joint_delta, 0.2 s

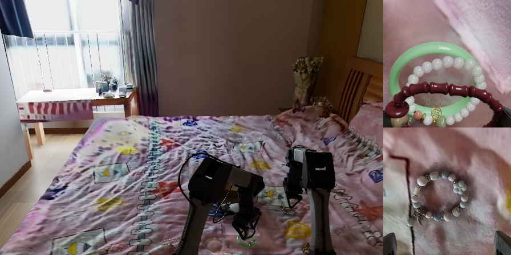R joints -8 125 105 -67 -2 93, 433 -287 92, 6 3 -100, -98 19 -6, 74. L joints -45 114 83 -55 6 -91, 258 -53 75, -3 -12 -99, 73 -69 6, 73. Camera -704 233 897, 93 -6 -36, -6 -100 0

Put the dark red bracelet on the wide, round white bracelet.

R500500500500500500499 L499512493503497501495
